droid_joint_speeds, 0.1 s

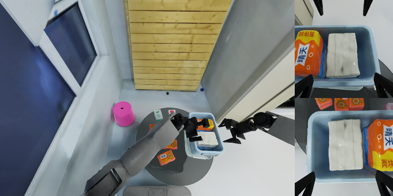R joints -24 -78 57 99 -20 -4 52, 429 -383 254, 4 50 -87, 100 -6 1, 89. L joints 19 9 -51 -88 -13 32 54, 436 -242 256, -4 -75 -66, -100 6 -1, 89. Torso joints -429. Base. Camera 157 60 942, 62 1 -78, 1 -100 -1

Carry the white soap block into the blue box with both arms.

[-0.02, -0.04, -0.01, 0.03, -0.02, 0.00, 0.03, 0.00, 0.00, 0.02, 0.00, -0.06, 0.01, 0.03, 0.03, 0.00, 0.000, 0.000, 0.000, 0.00]
